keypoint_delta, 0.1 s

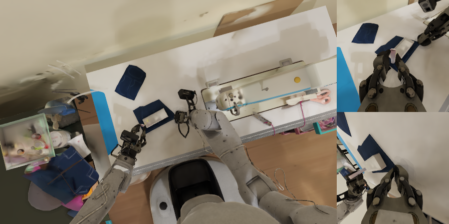R 31 1122 52, -53 84 10, 84 54 -2, 0. L -117 1074 2, 36 35 87, 93 -2 -37, 11. Camera 1132, 0 100 7, 100 0 0

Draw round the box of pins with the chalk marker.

R500500500499500500499500500 L489501517489500505510500497
